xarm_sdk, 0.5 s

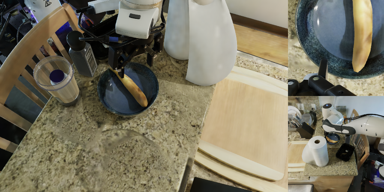R 685 -90 139, 8 -21 -98, 28 94 -17, 89. Camera 916 -320 641, -29 33 -90, 75 66 0
arm.set_servo_cartesian([685.1, -90.3, 139.2, -169.9, 7.9, 164.9])
arm.set_gripper_position(848)

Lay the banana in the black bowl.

finish()
